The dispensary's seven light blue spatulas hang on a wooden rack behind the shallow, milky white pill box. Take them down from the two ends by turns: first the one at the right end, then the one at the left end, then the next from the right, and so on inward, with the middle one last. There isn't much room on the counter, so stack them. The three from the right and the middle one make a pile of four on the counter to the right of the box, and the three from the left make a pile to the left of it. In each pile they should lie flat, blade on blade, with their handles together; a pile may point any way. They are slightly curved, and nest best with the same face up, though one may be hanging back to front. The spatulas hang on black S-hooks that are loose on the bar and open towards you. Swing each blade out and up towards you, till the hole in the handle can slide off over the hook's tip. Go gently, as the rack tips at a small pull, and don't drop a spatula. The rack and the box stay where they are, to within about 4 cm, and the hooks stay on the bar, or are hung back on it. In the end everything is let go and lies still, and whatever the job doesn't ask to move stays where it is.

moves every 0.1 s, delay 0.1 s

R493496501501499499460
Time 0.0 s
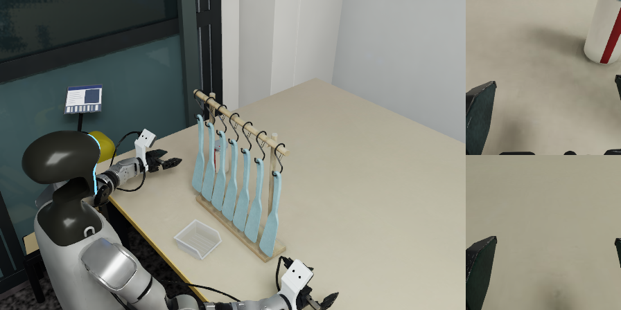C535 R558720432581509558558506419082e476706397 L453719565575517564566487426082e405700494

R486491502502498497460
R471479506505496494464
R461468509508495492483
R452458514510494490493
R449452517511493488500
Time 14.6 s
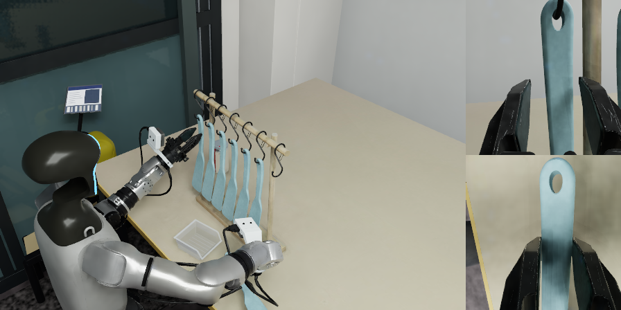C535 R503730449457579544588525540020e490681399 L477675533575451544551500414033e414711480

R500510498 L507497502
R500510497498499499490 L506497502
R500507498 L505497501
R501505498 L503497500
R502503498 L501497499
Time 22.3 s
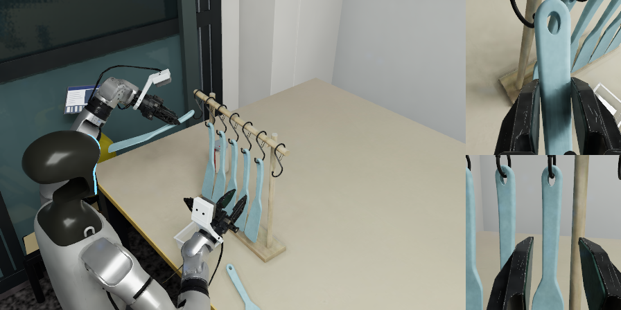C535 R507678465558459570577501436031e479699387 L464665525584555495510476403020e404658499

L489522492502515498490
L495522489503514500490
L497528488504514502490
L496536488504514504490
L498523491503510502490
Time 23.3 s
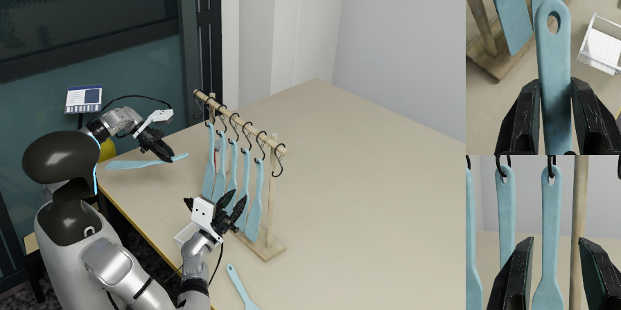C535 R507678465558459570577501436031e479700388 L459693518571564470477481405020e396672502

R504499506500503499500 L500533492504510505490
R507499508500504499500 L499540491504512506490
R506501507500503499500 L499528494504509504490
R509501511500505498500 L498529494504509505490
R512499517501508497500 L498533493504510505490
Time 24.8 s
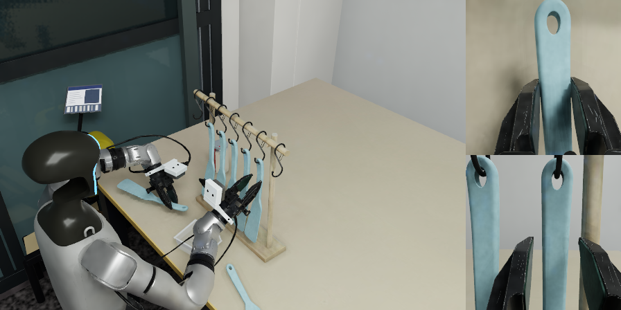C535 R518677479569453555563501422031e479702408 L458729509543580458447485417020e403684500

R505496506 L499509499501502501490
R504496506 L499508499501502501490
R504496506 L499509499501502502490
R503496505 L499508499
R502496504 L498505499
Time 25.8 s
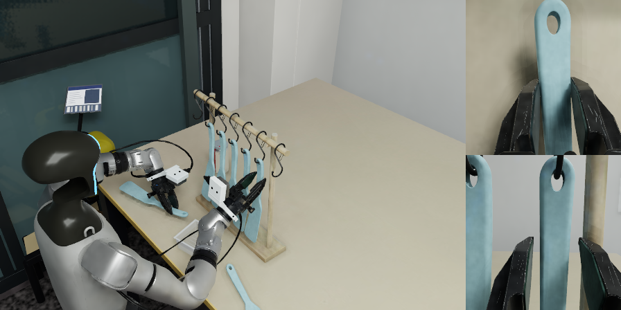C535 R520676481569452554562500421031e479701411 L458733508539582458444486419020e405685500

R500498502
R500498502
R500500501
hold
hold
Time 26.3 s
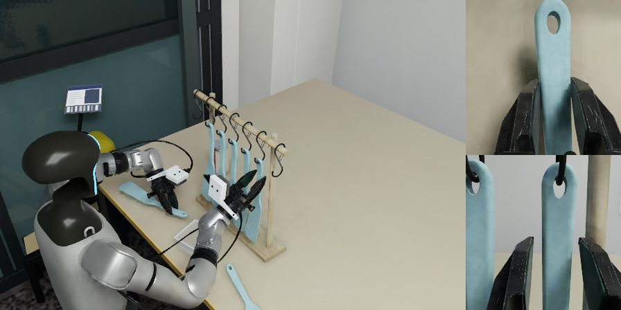C535 R520675481569452554562500422031e480701412 L458733508539582458444485418020e405686500

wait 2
R500500500500500500469 L500505499
R500500500500500500469 L500510499
R499500499499500501481 L500513500
R499500498497500502481 L500512501
R497500496492500505481 L500508502
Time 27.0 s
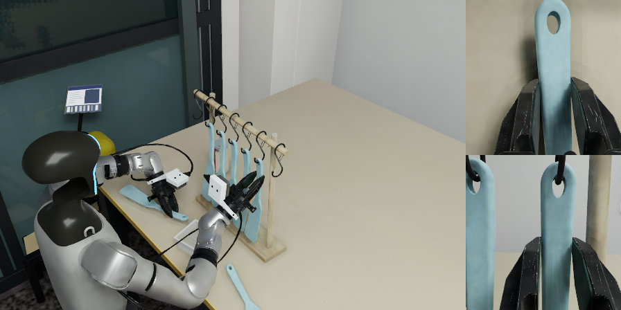C535 R520675481569452555562500422020e480700411 L458737508539582458444485419020e406687499

R496500494489500507490 L500504501
R494500492485498509490 L500501501501501500514
R493500492484497510490 L500500500501501500513
R494499491483497510490 L499501500500501500511
R493499492483496509490
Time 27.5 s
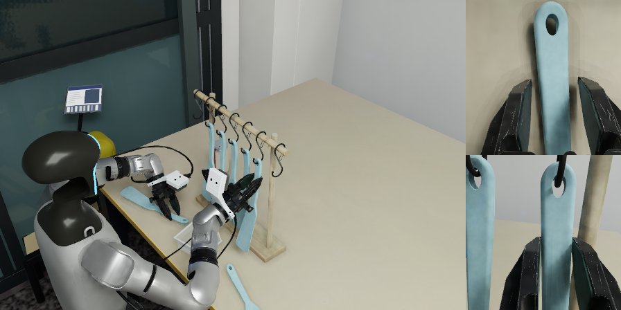C535 R518675478571471564565491424020e484696404 L458738508540582458444485419032e406688499

R494497492483495509490 L499492501500499499500
R495496492484494510490 L500483500500498498500
R496496493486494510490 L502469500500496494500
R496497493488493509490 L506460499500494490500
R497497494491495507490 L506461499500494489500
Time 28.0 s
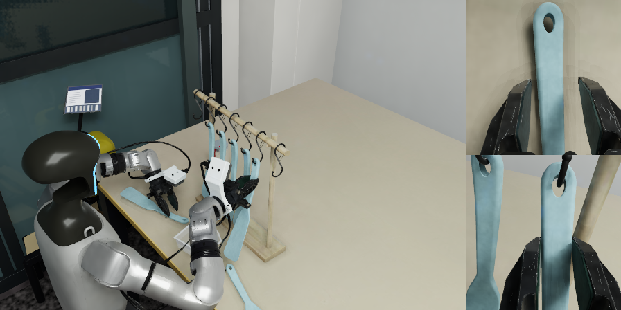C535 R516675476567498574573483433020e488687398 L457732509543581460446488417032e402686500

R499496494491495508490 L508467498499493486500
R499495495489493510490 L509472499499490482500
R500495493489493511490 L510472500499487479500
R501496493489493512490 L512469500500487478500
R501497494491493513490 L513467501500487477500
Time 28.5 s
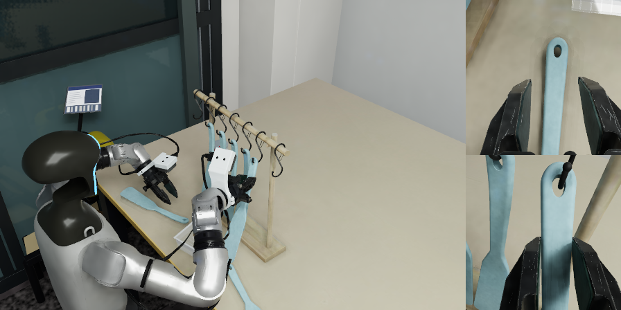C535 R513673474557518580582483445020e490678396 L458721509564570467457498410032e391683500

R502497494491493513490 L512467502500487477500
R502497494492494513490 L511466502501487476500
R502497494493494512490e501490506 L511465503501487476500
R502498495494495512490e501492508 L511465503502487476500
R502497495494495512490 L510465504501487476500
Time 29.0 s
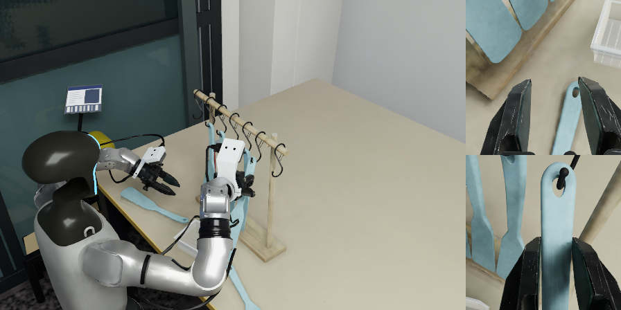C535 R512672473543537583590491457020e491671397 L462711509587547483477508403032e382684497

R501497495494495512490 L509465504502487476500
R501498496495495513490 L508464505502487476500
R501500496495495512490 L508465504502487477500e493504496
R501500497496496512490 L507466504501487477500e496507496
R502499497496497511490 L506469503501487478500
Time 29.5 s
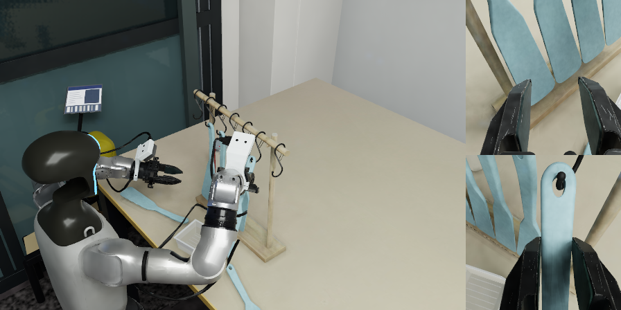C535 R511670472528549583594503467020e491666400 L466699511599517502500514401032e378687495

R502499497496497511490 L505472503500486478500
R502497497497498509490 L505469503502486478500
R503496497497499507490 L504470503502486478500
R502495497498500505490 L503471503502486479500
R502495498 L502474503502487480500
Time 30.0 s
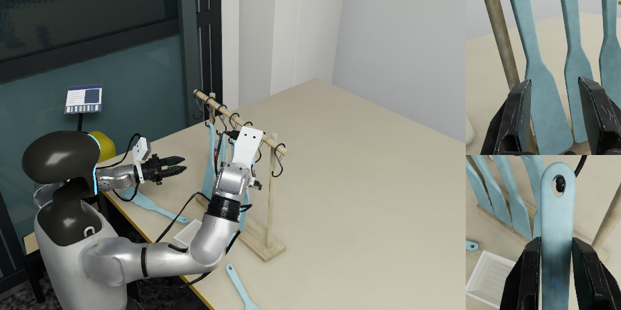C535 R511668471517555581595513471020e490661403 L469688512596486523524509403032e380694493

R502497498 L500481502502491486500
R501494499 L501481501502492487500
R500492499 L501480502502490486500
R496491500 L502481501502491486500
R493493500e498493498 L500486501502493489500
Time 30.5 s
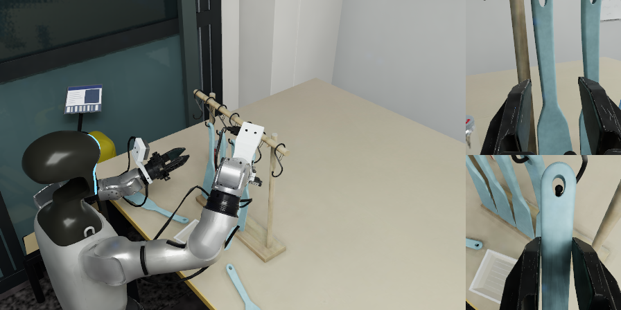C535 R511665471517557581595514470020e490658404 L470680513586465537540502408032e385701491

R493494501e498495497 L499492500502496495500
R496496501 L499496499501498498500
L499498499
R500498501 L500497498
R500498500 L500497497
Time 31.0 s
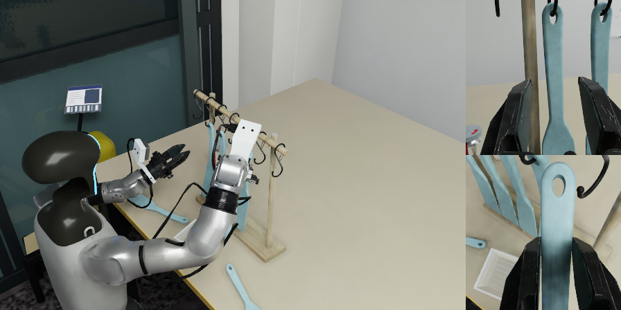C535 R509664471517557580594514470020e489656403 L470678514582459541545500411032e388703490

R501498500 L500497497
R500498500 L500498498
hold
hold
hold
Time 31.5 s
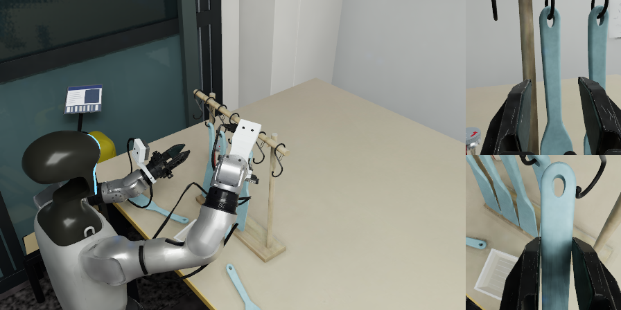C535 R509664471517557580594514470020e489657403 L470677514582459541545500411032e388703490

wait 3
R500503497501497500490
R499507493502495499490
R498519486502490498490
R493528482501485497490
R494521486501487496490
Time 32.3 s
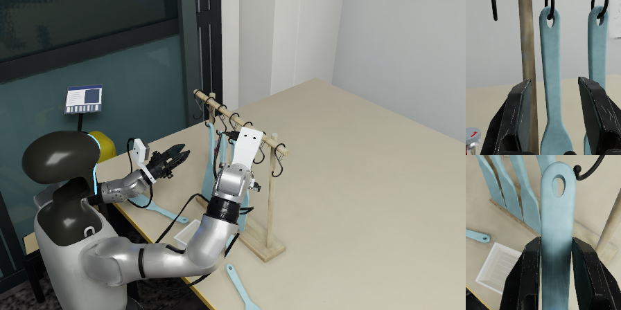C535 R508668467510555583596517477020e490660398 L470677514582459541545500411032e388703490

R492522489499487495490
R491528490497487495490
R493538485494487495490
R495526491496491496490
R495525492496491496490
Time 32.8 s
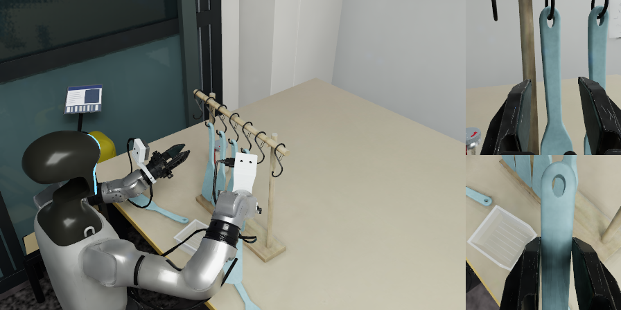C535 R505681461497558582599513495020e489665389 L470677514581459541545500411032e388703490

R494531491494490496490
R494541486492489495490
R496529490494492495490
R496528491495491495490 L503500501501499499500
R495532490494490495490 L506499503502498498500
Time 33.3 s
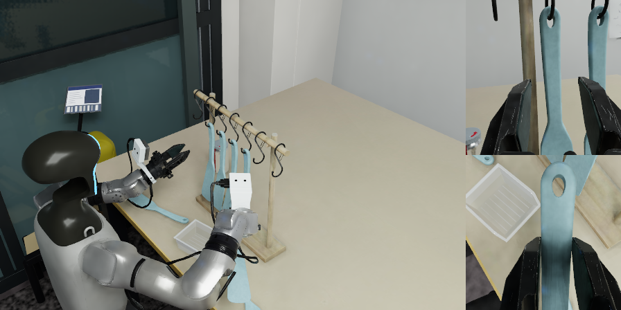C535 R502693457488564576599508508020e488669385 L470677514581458541545500411032e389703490

R495541486492489495490 L509499504502497497500
R496529489494492496490 L506501502501498499500
R496529489494491496490 L511501504502495497500
R495534488493490495490 L517500507503493496500
R494541486491489495490 L522500509504491495500
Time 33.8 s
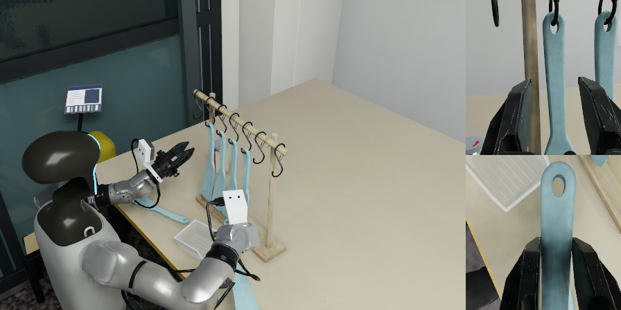C535 R500707453482570569598504521020e487672384 L474676515577453544549500413032e394705490

R495530490494491496490 L515502507504493497500
R495527491495492497490 L514502507504494498500
R496526491495493497490 L515500507503495497500
R496527490494493497490 L517500506503495497500
R497523491495494497490 L514501505503496498500
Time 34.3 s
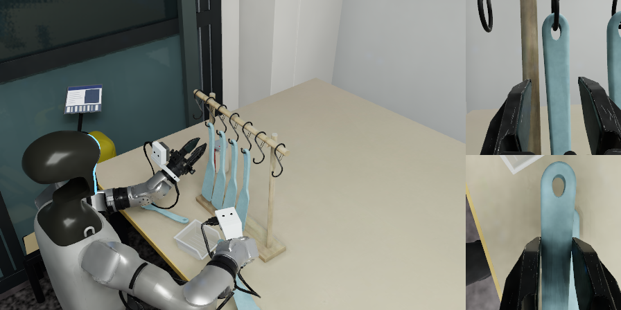C535 R497719449477577560594502534020e487675383 L481675519569446549558500419032e406706488

R498519492496495498490 L511501504503497499500
R498515494496496499490 L508500502502498499500
R498513494497497499490 L507499501
R498512494497497499490 L507498501
R498511495497497499490 L508497502
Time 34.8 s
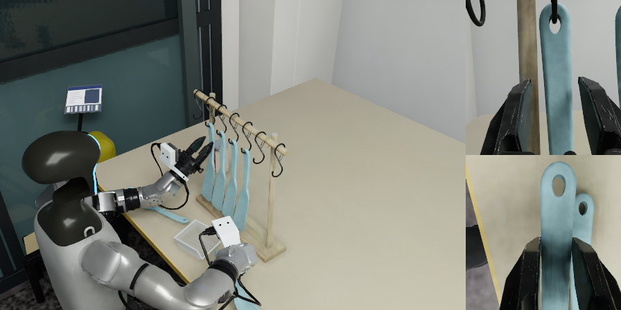C535 R496725447475580555592501540020e487677384 L485675522565444552563501422032e413705487

R499511495497498499490 L508497502
R498512494497498499490 L508497502
R499509495 L506498500
R499507497 L504499499
R499504498 L503498498
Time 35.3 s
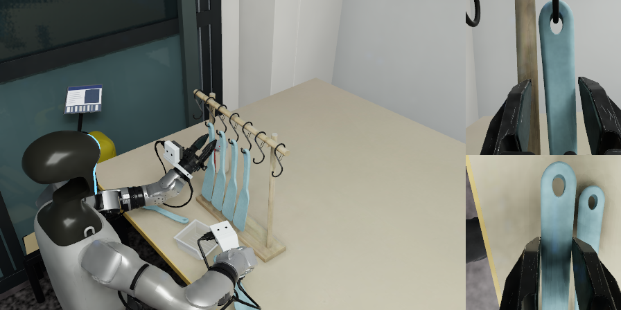C535 R496728446475581553591501542020e487678384 L487675524565444552563501423032e416704487

R499504497 L503498497
R500503497 L502497496
R500503497 L502498496
R500502498 L502498496
R500502498 L502499498
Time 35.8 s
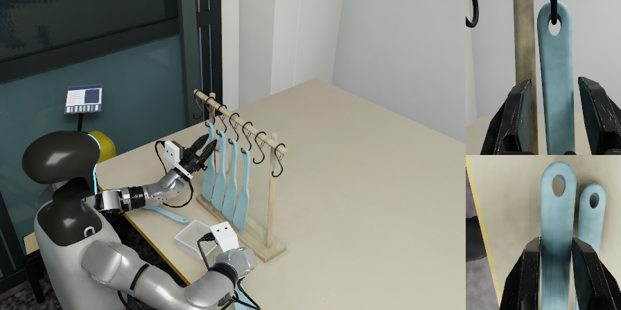C535 R496729446475581552591501542020e487678384 L488674523565444551563501422032e416704487

hold
hold
hold
hold
R507502503 L500501500500499499467
R513505506 L500500500500499499467
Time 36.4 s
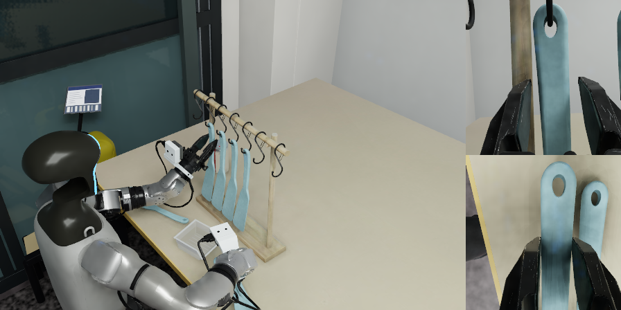C535 R496729445475582552591501542020e487679384 L488674523565444551562501422026e416704487

R520511509 L499500500499500502480
R523515510 L497500499499500505480
R517516507 L495499497496501509480
R510514502 L493500496494501512490
R503507500 L492499495493502516490
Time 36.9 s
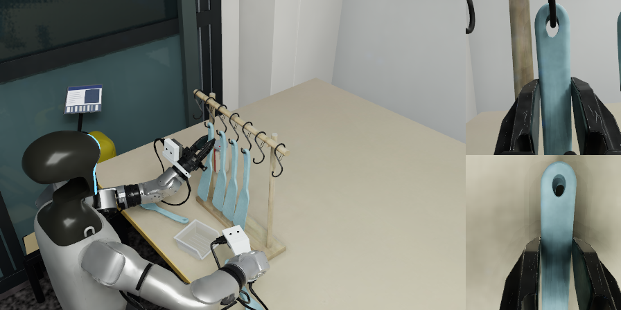C535 R503735448475582552591501541020e488683390 L487674523569449552562504422020e412703489

R500503501 L492499494493503517490
R499500501500499500514 L491500494493504518490
R498500502500499500514 L490500495492504518490
R498500502500499500512 L490499497492504518490
R498500502 L490498498491504518490
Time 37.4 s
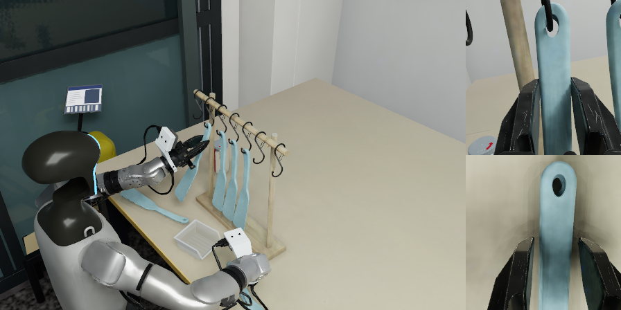C535 R504736448476582552591501541031e488683391 L483674520582474551555513417020e402698495

R498491502502500500500 L490495498491505516490
R499482502 L490495499490506516490
R499469504506503500500 L492495500491506514490
R499460507510506500500 L492496501491505513490
R498463506510506500500 L494497502492504509490
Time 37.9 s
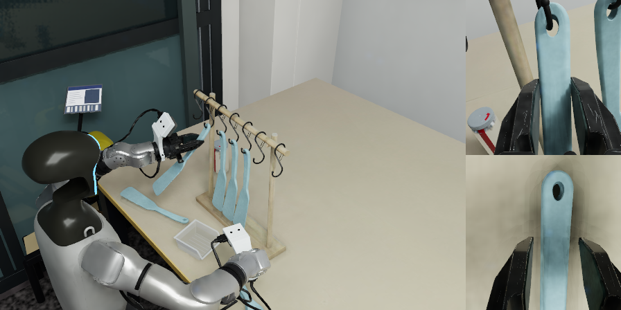C535 R504730448477581554592499540031e488681389 L480672517590502543543516411020e397688500

R496469510514508500500 L493497504491503509490
R496473513517510499500 L493496504491504509490
R496472516520512499500 L493495505490504510490
R496470519522512498500 L493496505489504510490
R496470519522512498500 L494496504488504510490
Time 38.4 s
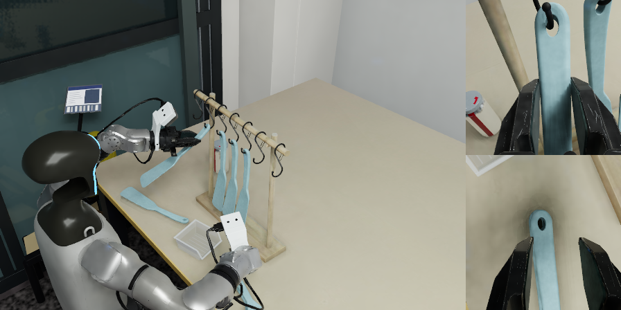C535 R503719452488568572596490525031e485677381 L479671516592520534532512406020e397680501

R496470518522513497500 L494497504488504510490
R497469518522513497500 L494499504488504509490
R497470517522513497500e493509491 L494500505488504508490
R497470517523512497500e494513493 L494499504488503507490
R498469516523513497500 L495498504489503507490
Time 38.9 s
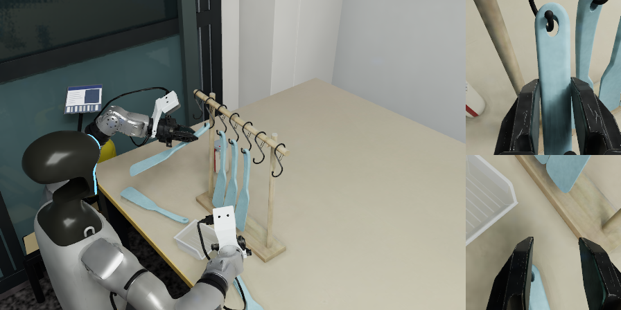C535 R502710459506544590598482502031e482679376 L477669516590537522523502403020e400672502

R498468516522513497500 L496498503489502506490
R497470515522513497500 L497499503489502506490
R497472514521512497500 L497498504491501505490
R497473512521512497500 L497495504492501504490
R497473512520513497500 L497494503495500503490
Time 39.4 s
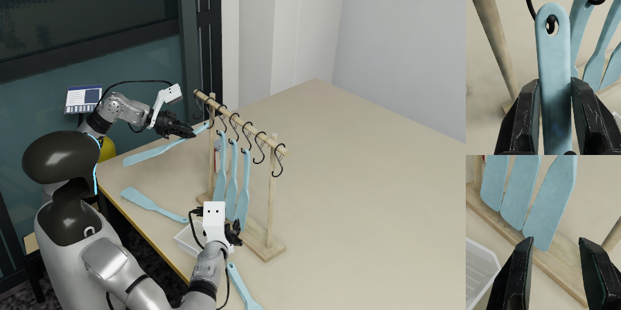C535 R501698465526514596596482477031e481687377 L476667515587548512518492402020e403665501

R496475511520513497500 L498494503497499501490
R495477511519513496500 L498493502
R495475511520512496500 L499490501
R495476511519512496500 L499490497
R496479509517511496500 L499493495
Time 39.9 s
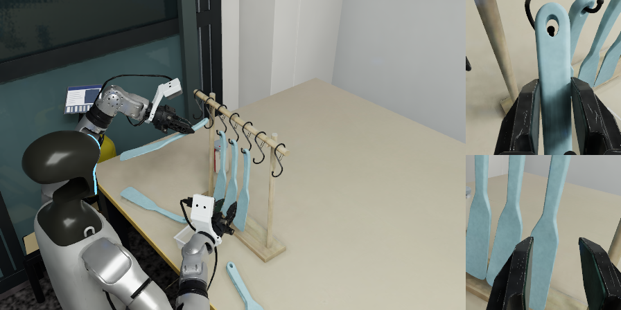C535 R500687471544485588588489454031e479697384 L475664515586550511518490402020e404662500

R498486506512509497500 L499494493e497495499
R497488505510507497500 L500494495e496495499
R497489505509506498500 L500497498
R496490505508505498500
R496491503507504498500 L500497501
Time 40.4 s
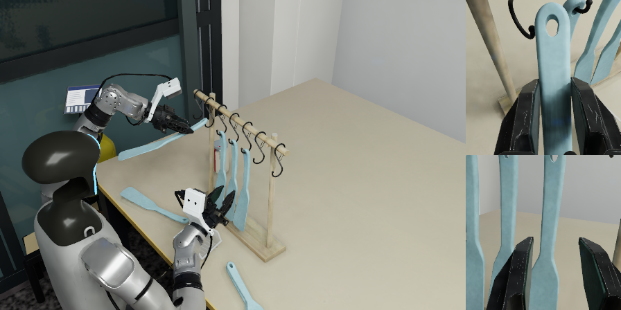C535 R500681474554468578581496442031e477704393 L475663513586551511518491402020e404660500

R496493503506503498500 L500497503
R496493503506503498500 L500497503
R496492504506503499500 L500498503
R496494503505502499500 L500498502
R496496501
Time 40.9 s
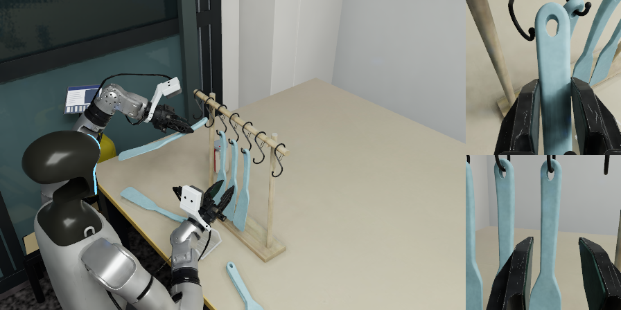C535 R499678476558461571577500437031e476706398 L475662513586550510518489402020e404660500

R497498500
R496498500
R496499500
R496499500
R497499500
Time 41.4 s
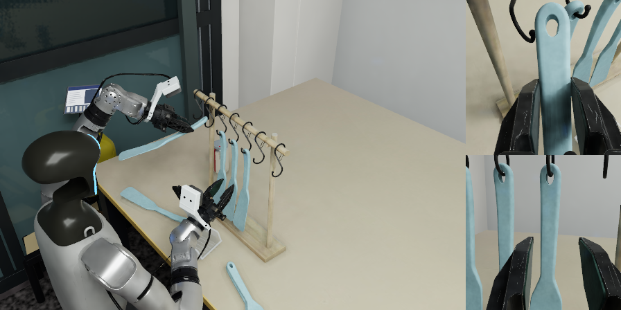C535 R499678476559460570577500436031e476706399 L475662513586549511518489402020e404660500

R498499500
hold
hold
hold
hold
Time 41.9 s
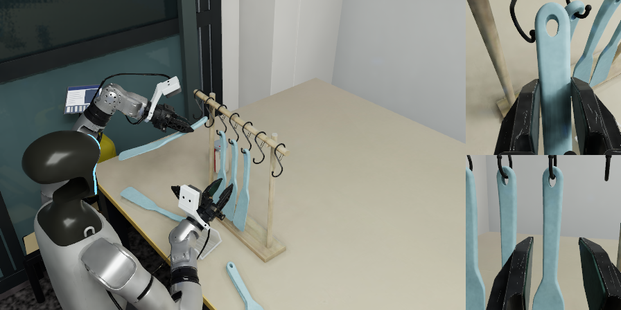C535 R499677476558459570577501437031e476706399 L475662513586549511518489402020e403661500

L496504500499503500490
L493508499500506499490
L486519498501511498490
L482527494502516498490
L486519494503514498490
L491519490504514500490
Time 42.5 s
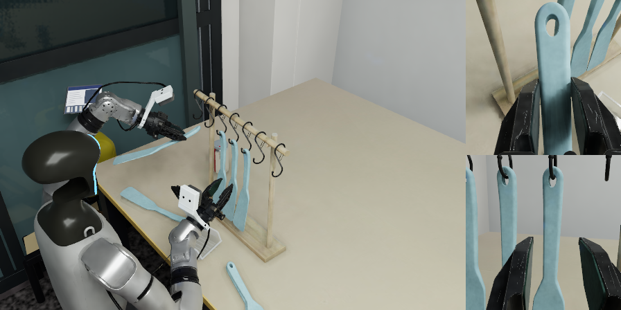C535 R499677476558459570577501437031e476706399 L469670514587549500507487401020e396665501

L492527489504514502490
L488538492504514505490
L490538490505515505490
L491537490505515505490
L491538490506514506490
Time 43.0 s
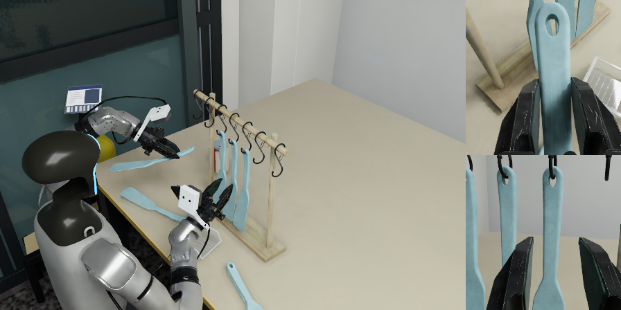C535 R499677476558459570577501437031e476707399 L465684511583554485488491401020e389670500

L494525494504510504490
R502500503 L494526494504509504490
R505499506501501499500 L492531494504510505490
R508499509 L490540492505512506490
R506499507 L493527494504510504490
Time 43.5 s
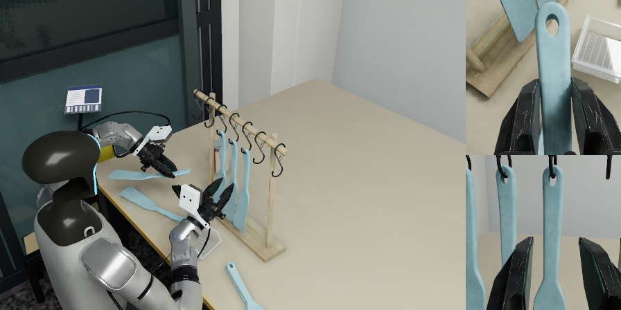C535 R499678477559459570577501436031e476707400 L461699508575561476473495404020e387673500

R510498511501503498500 L494527493503510504490
R515496516503504497500 L493531492503511505490
R519495521503504496500 L491540492504512507490
R516497514502503497500 L493528495503509505490
R515498512501503498500 L494525496503508504490
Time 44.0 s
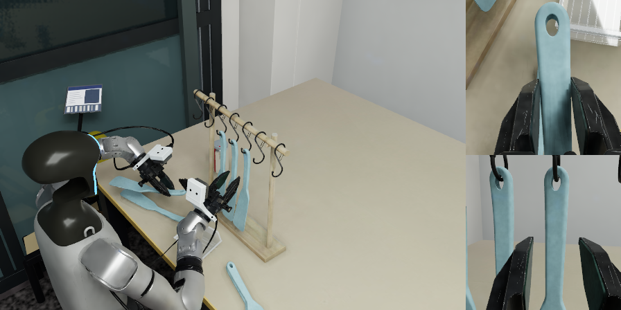C535 R504677483560455567575501434031e476706407 L458713505566568468458498409020e388677500

R513497512502503498500 L494524496503507504490
R513496513502502498500 L494525495503508504490
R511496511502502498500 L494521496502507504490
R510496508 L495517496501505503490
R507496506 L496513497501503502490
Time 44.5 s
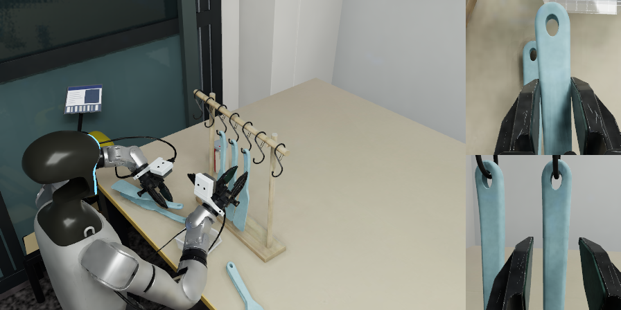C535 R509677488561453564573501431031e475705414 L456723503558573464449499414020e389680500

R506496505 L497510497501503502490
R505495505 L498509497501503502490
R505495506 L498509497500503502490
R505495505 L497509497500503501490
R505495505 L497509498500503501490
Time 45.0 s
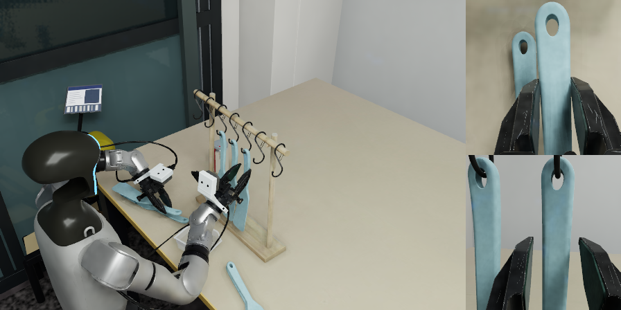C535 R511676490561453563572501431031e475704416 L455727502555575463445500417020e390682500

R504495504 L498507498
R503496503 L499504498
R502496502 L499502498
R501496501 L499501498
R500496501
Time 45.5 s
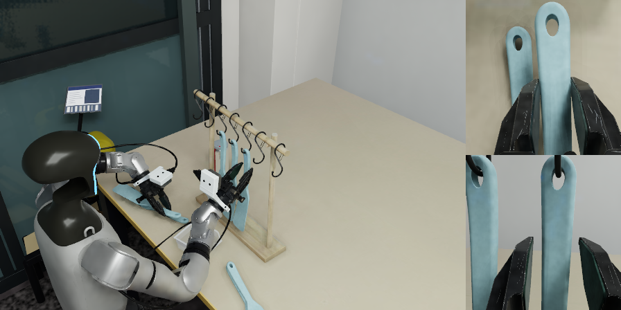C535 R512676491561453563572500431031e476703418 L454729502554576463443500418020e390683500

R500496501
R500497501
R501498501
hold
hold
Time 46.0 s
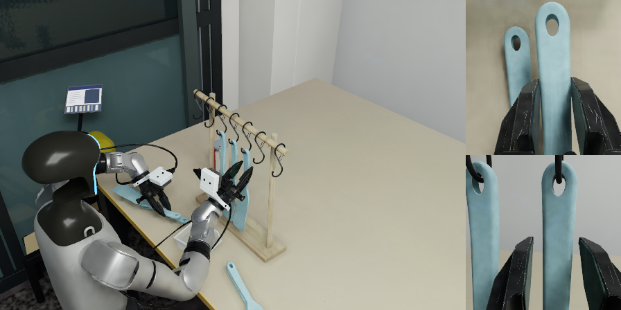C535 R512675492561452563572501431031e476703418 L454729502554576462443500418020e390683500

hold
hold
R500500500500500499469 L504502505
R500500500500500499469 L508505511
R499500499498500501481 L512511518
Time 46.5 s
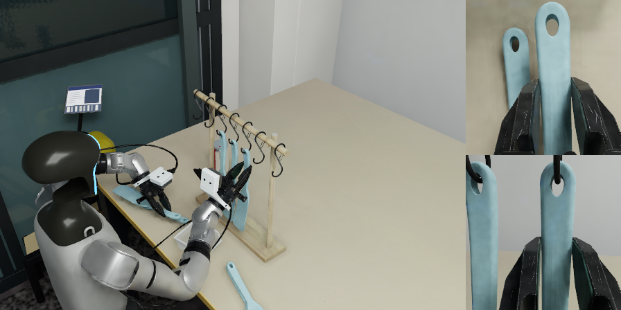C535 R512675492561452563572501431020e476702418 L454730502553575461443498418020e391684500

R498500498496500502481 L513515521
R496500496492499505481 L508516516
R496501494489500508490 L502515511
R494501492485499509490 L499508506
R493501492484498510490 L500504502
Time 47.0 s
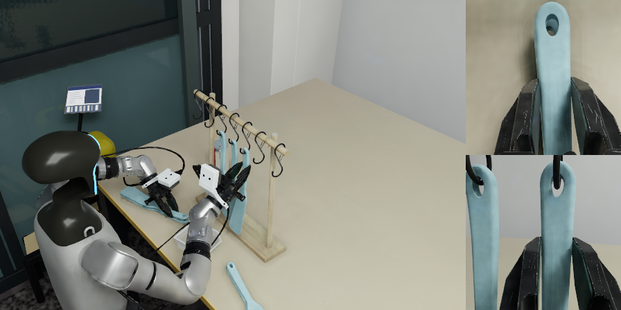C535 R511675490563462568573498432020e478701414 L458735508554575462444498417020e398688500

R494501491483497509490 L500501501501500501514
R494500491482495509490 L500501500501500501513
R495498491483494509490 L500501500501500501511
R496498491483494510490
R496499492484494511490 L500492501501499500500
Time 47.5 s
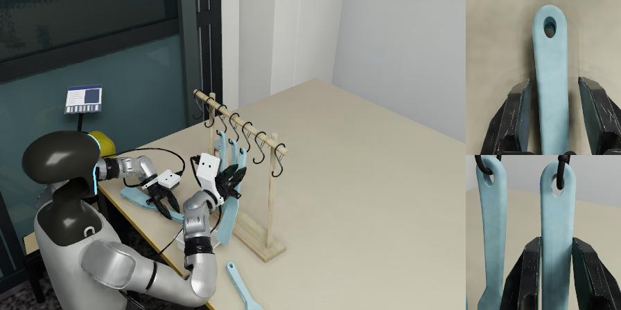C535 R508674487561489579578492438020e484696409 L458736507553575461443498418032e398688500

R498499491484493511490 L500483501500499498500
R499500492486493511490 L502470500499497494500
R500499492488494510490 L506460499498495490500
R501500494491496509490 L507462499499495491500
R503500493491496510490 L510466496498493487500
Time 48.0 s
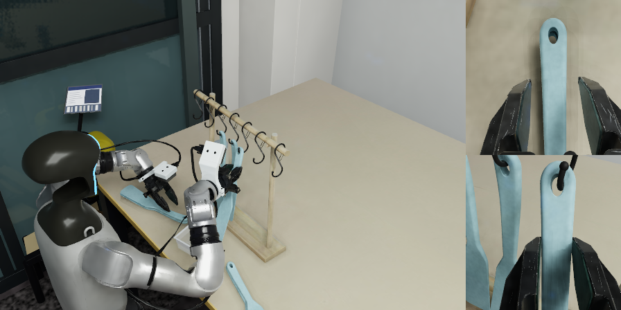C535 R505673485550513585586492450020e488687409 L458727508558573464447501415032e394684500

R504500493491495511490 L512469497497491483500
R504498493490494512490 L513468497497489479500
R502499494491493513490 L515468497497488478500
R502499494491493513490 L515467497498488477500
R502500494492494513490 L515467497498488477500
